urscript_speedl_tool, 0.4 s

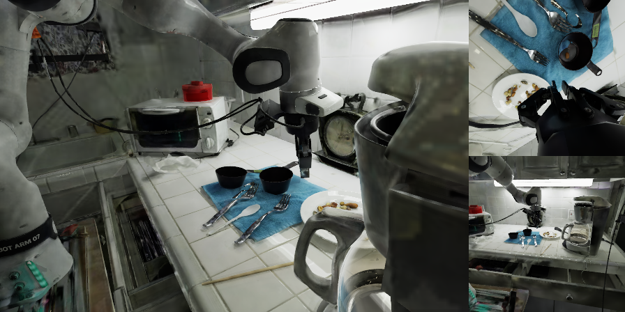R 155 293 621, 10 99 13, 14 -15 98, 22. Camera 374, -3 36 93, 100 7 0

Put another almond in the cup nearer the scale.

speedl(in_tool([-0.096, -0.060, 0.000, -0.10, -0.05, 0.21]), a=5)
rq_move(191)
